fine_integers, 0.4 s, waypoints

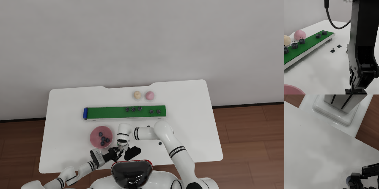R 229 86 81, -7 14 -99, -47 87 16, 10. L 223 98 61, 41 -75 -52, -88 -48 0, 23. Camera 65 -43 1296, 40 -2 -92, -8 -100 -1
22919,8602,8096,7534,-30006,-2352,950,22272,9783,6072,20421,-12168,11432,2309

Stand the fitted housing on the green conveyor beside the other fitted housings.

24225,7816,9547,7485,-30017,-2432,896,22270,9801,6046,20424,-12174,11423,1743
